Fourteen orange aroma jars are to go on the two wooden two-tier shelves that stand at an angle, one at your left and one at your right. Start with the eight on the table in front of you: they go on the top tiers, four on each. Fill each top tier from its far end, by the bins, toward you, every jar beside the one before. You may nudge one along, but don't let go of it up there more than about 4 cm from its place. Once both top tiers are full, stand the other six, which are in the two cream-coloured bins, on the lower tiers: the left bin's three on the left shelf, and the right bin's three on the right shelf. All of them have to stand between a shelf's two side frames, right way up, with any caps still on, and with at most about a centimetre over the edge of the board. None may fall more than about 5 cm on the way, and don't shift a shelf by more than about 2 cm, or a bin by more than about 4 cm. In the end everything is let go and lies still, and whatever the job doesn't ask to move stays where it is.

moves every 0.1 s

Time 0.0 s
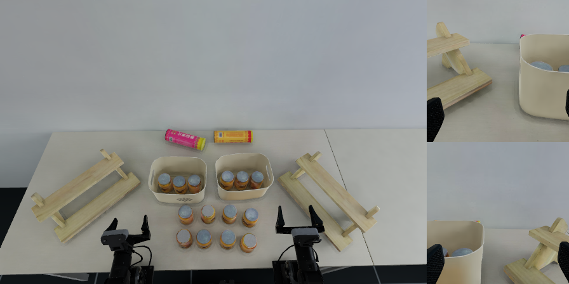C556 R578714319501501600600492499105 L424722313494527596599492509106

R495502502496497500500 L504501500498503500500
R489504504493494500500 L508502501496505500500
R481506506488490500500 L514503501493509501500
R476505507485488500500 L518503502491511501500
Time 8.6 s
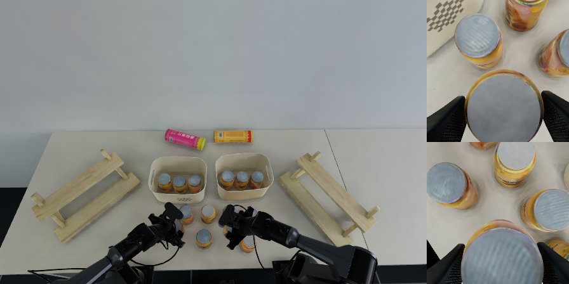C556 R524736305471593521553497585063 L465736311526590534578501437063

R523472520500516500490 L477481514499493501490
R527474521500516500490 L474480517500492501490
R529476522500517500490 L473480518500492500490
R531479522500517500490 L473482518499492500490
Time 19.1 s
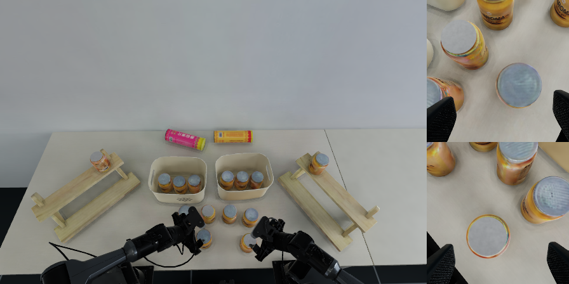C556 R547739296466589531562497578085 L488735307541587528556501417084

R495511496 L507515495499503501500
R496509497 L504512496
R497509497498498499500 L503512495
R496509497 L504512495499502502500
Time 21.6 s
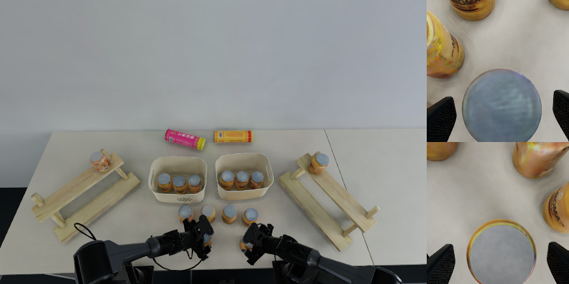C556 R542756296466590528557497582085 L496753305541588525551501414084

R498504501500500501486 L501504501500500499487
R499501500500500501486 L500502501500499499487
R500500500500500500493 L500500501500500500493
hold
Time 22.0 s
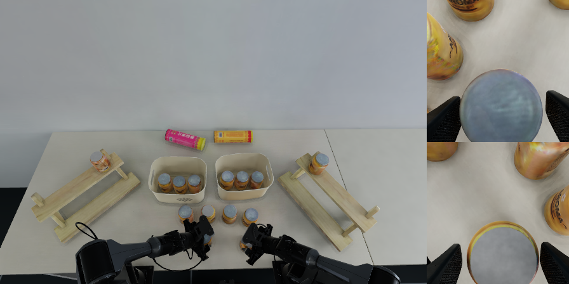C556 R541757296465590528557497582072 L496754305541588525550501413071

hold
hold
R501500500500501500460 L500500501499499500460
R500500500500501500460 L500500501500499500460
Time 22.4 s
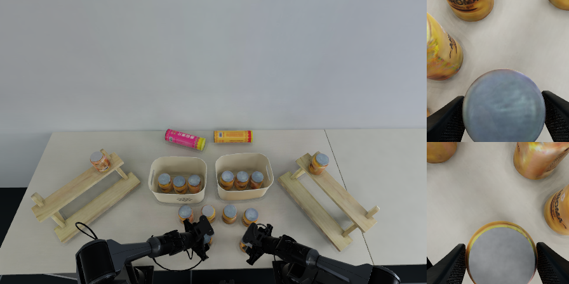C556 R541757296465590528558497582063 L496754305541588525550501413063

R500500500500500500460 L500500500500499500460
R500500500500500500460 L500500500499498500460
R500500500500500500460 L500500500500499500460
R500492500 L500492500
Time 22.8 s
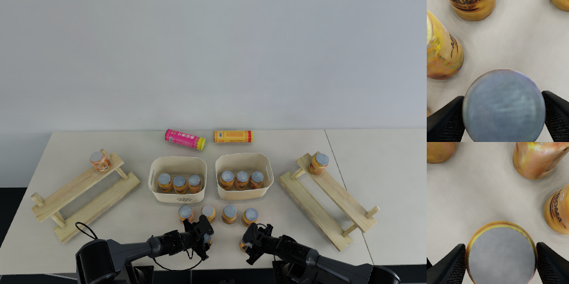C556 R541757296465590528558497581063 L496754305541588525551501414063

R500483500 L500484500
R504475501 L497475500
R503467504501502501490 L498467502501500498490
R500472505502501503490 L502471504502500496490
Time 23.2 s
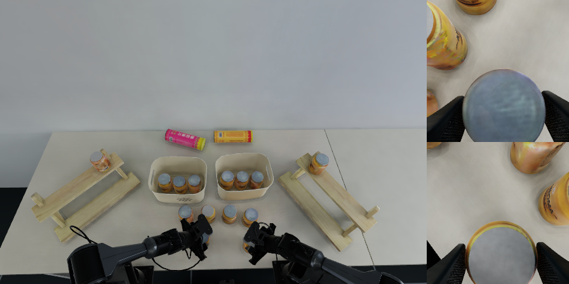C556 R544752295469591526558497581063 L493749304538590524552501414063

R498482504502501503490 L504480504502500496490
R496489504502500503490 L505487504502500496490
R495491504502500503490 L506489504502500496490
R494491505502500503490 L507488504503500496490
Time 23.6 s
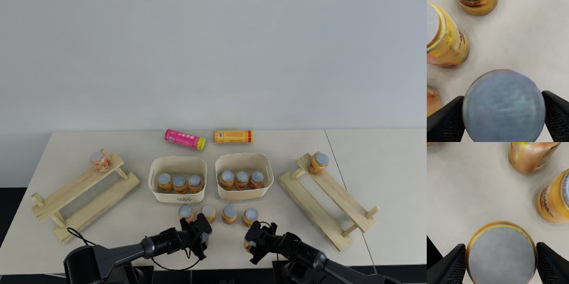C556 R544750295469592525558497581063 L493748304537590523552501415063

R494491505502501503490 L507488504503500496490
R495492504502501503490 L505490504502500497490
R497495503 L503494503
R499498501 L502497501
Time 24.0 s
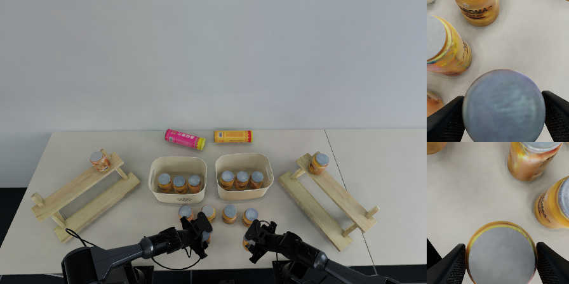C556 R543749296467591527558497581063 L494745305540588525552501415063

hold
hold
hold
hold
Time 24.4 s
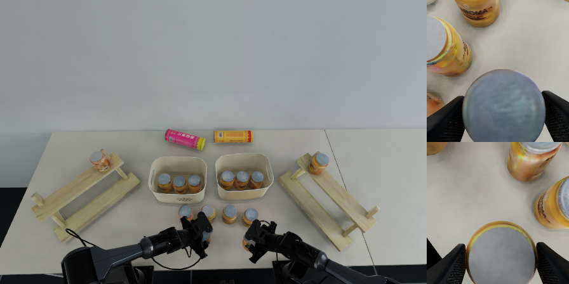C556 R543748296467590527559497581063 L494745305540588525552501415063

R505491503500502500490 L492490502500498500490
R510483506500504500490 L484479504500496500490
R517477508500506500490 L475473506500494500490
R521476508499507499490 L470473507499493500490
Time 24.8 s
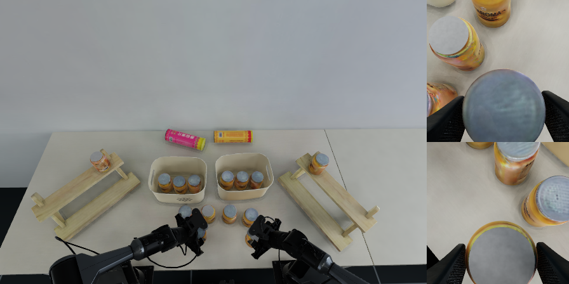C556 R546742299468590531564497576063 L489738307539588528556501417063

R523478508499508499490 L467476507499492501490
R524481508499508499490 L467478507499492501490
R524483509498508499490 L466480508499491501490
R524484509498507499490 L466482509499491501490
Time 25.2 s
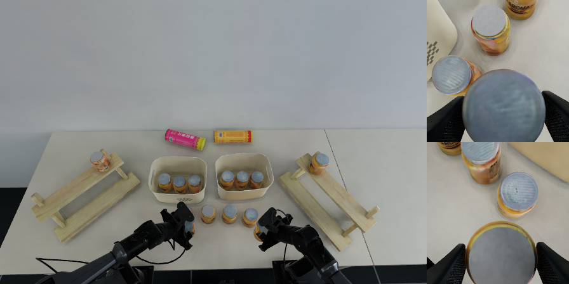C556 R555736303472590534573497568063 L477730310535588532564502424063

R523484509499507499490 L466483510498491500490
R523485509499507500490 L466484510498491500490
R523485510499508500490 L466485511499492500490
R523486510499508500490 L466486511499492500490
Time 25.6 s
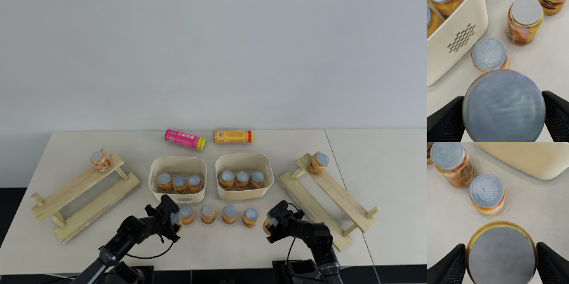C556 R563729307477589538581495559063 L464724315531588536573502432063

R523487511499508501490 L466487512499492500490
R523488512498509501490 L467487512499492499490
R522490512497509501490 L467488513499492499490
R522490513497509501490 L467488513499492499490
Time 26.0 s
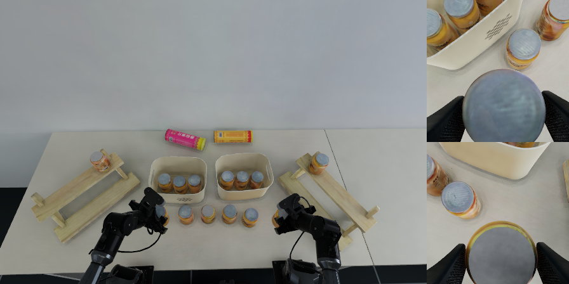C556 R572724312483589542588494548063 L450720319526588539580502440063

R523491513497509502490 L468489514499492499490
R523492514498509502490 L468490514499492499490
R523492514498509502490 L468492515499492498490
R523492514498509502490 L468494516498492498490
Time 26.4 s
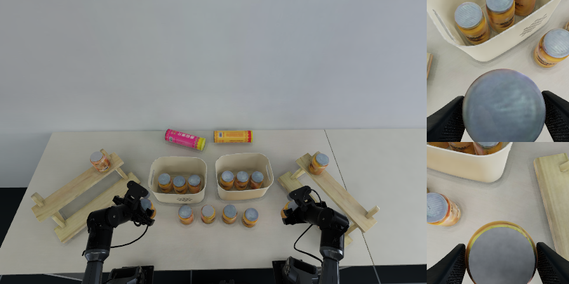C556 R580721317488589543593494536063 L437715324521587544586504450063

R523493514498509502490 L468495517498492498490
R523493515498509502490 L468494517498492498490
R523494515498510502490 L468495517498491497490
R524494516499510502490 L468495517499491497490
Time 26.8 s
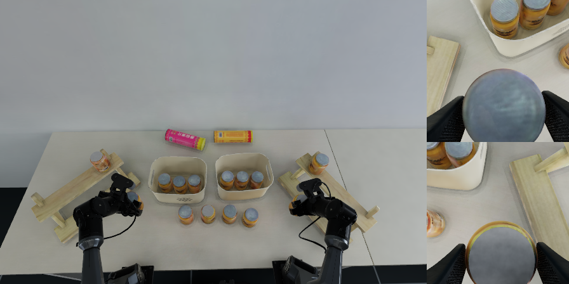C556 R588717322492590544596495526063 L425712330516588545592504460063

R526495516499511502490 L468496518499491497490
R528495517499511502490 L467496519499492497490
R528495517499512501490 L467496519499491497490
R528495517499512501490 L468497519500491497490
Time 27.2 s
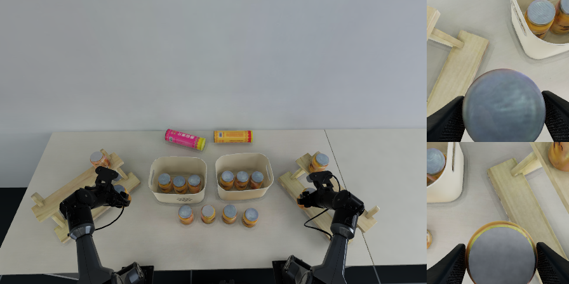C556 R597715328497590544599497513063 L412710335511588546595504470063

R529496517499512501490 L468498519500491497490
R529497517499512501490 L467498520500491497490
R529498517499511501490 L466498522500491497490
R529498517499511501490 L466499522500491497490
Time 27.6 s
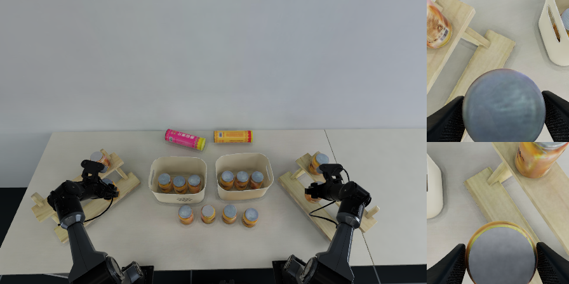C556 R606713334502590544600497500063 L399709341507588547598503480063

R529499517499511500490 L466500522500490497490
R529500518499512500490 L466501522500489497490
R529501518500512500490 L465502522500489498490
R529502518500512501490 L463503522500489498490
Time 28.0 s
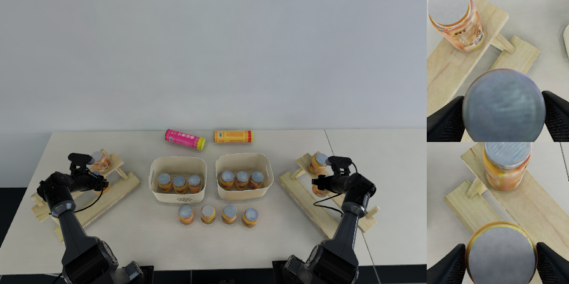C556 R615713340508590543599497487063 L388708347503588548599502490063

R529504519500511501490 L463504522500489499490
R528506519499511500490 L463506523500489499490
R527508519499510500490 L464508524500489499490
R527510519500510500490 L464509524501489499490
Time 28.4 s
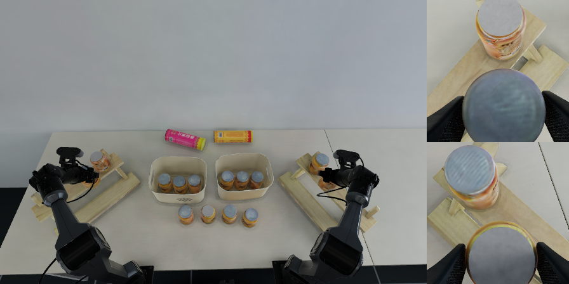C556 R623714347513590542597497475063 L376710354498588547600502501063

R521513518500508500490 L468512523501490499490
R517514515500506500490 L473513520501492499490
R512513512500504500490 L479513517501493499490
R508511509 L485513514500495499490
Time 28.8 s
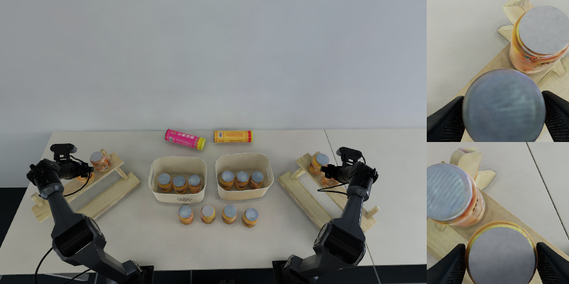C556 R628719351515590541595498469063 L367713360494588547600502508063

R505509507 L489513512500496499490
R503508506 L492512510501497499490
R502508505 L494511509
R501507503 L497507507
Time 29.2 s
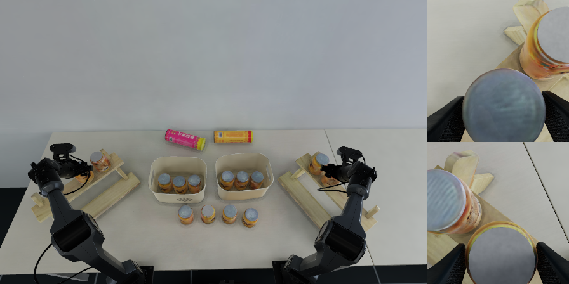C556 R630720353516590541595498468063 L364717362493588547599502511063

R501508503 L499507506
R500509503 L500508506
R500510503 L500510506
R499511502 L501512506
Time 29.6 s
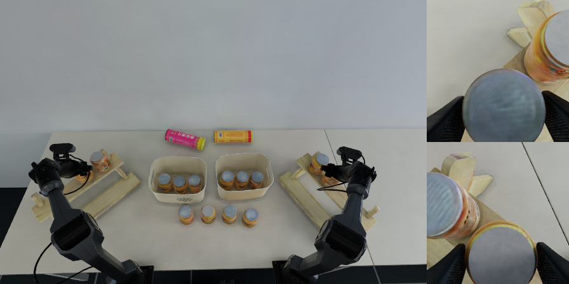C556 R630721354517589542595497468063 L363718363492588548599503511063

R499509501 L502511505
R498507501 L503509504
R498506501 L504507504
R498505500 L504506503
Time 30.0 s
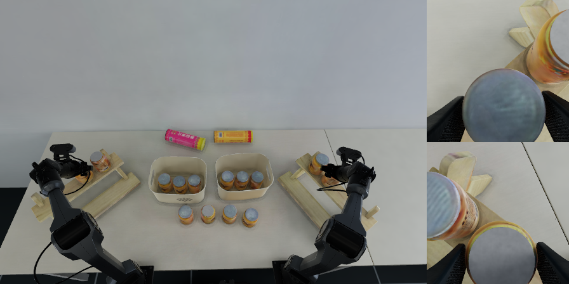C556 R631722354517589542594497467063 L363719364492588547599503512063

R498505500 L504505503
R498506500 L504505503
R498505500 L503503502
R498503500 L502501501
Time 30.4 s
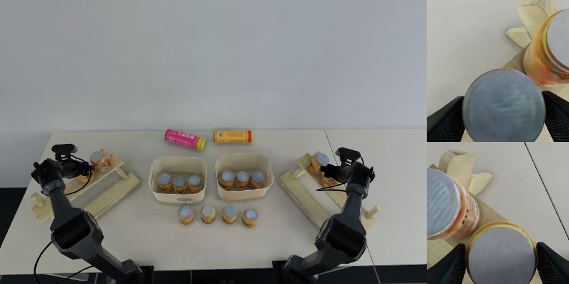C556 R630723354516590541595498468063 L364720364493588548599501512063

hold
hold
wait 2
R500501500499501500514 L500500500500499500514
R500500500499501500512 L500500500500499500511
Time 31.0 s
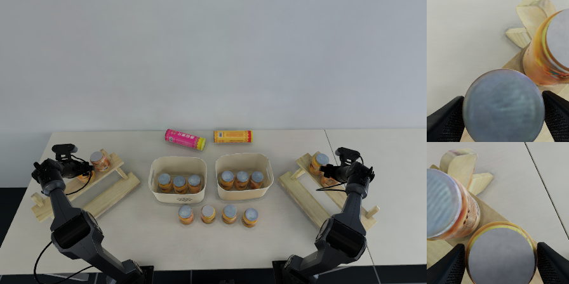C556 R630723354516590541595498468069 L364720364493588548599501512069

R500500500500500500509 L500500500500500500508
hold
L501501498
L501501498
R499492497 L501488495
R498484495 L502476492
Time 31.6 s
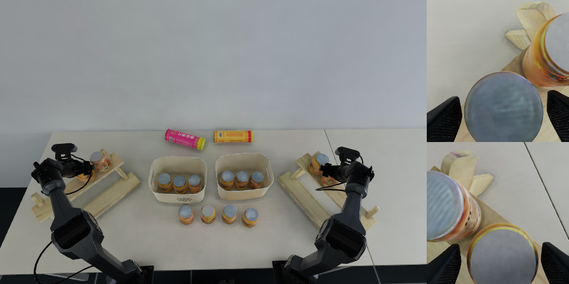C556 R630722355516590541595497468074 L364718365493587548599501512073

R496474492 L506467488
R494467489 L510465485500501500500
R489469486499499500500 L519474481500502500500
R485473484498498501500 L527482480500504500500
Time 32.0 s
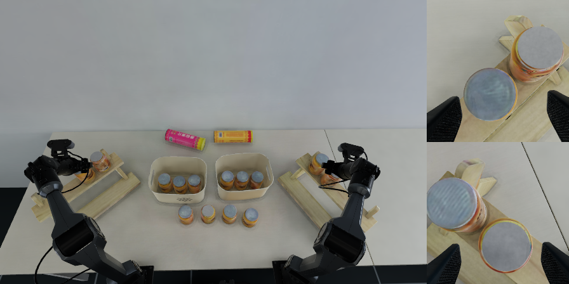C556 R628713352516589542595497469074 L369707361494586550599501510073

R479481482498496501500 L534492480499505500500
R475486482498494501500 L539498482498506499500
R472491483499492501507 L542502484498507499500
R469497483498491501507 L541503484498508499500
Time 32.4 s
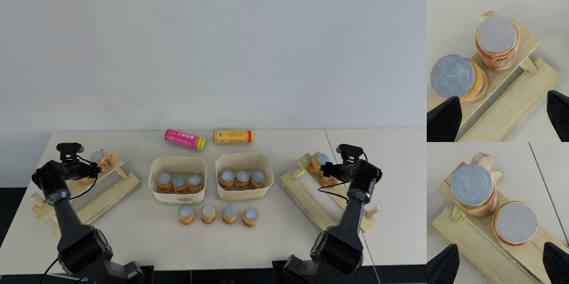C556 R621707347515590542597496475078 L382704355497586551600501504073

R467501483498491501506 L541505484498508499500
R465503484498491502500 L541506485498508500500
R465505485498490502500 L541507486499508500500
R466506485498490502500 L540507487499507500500
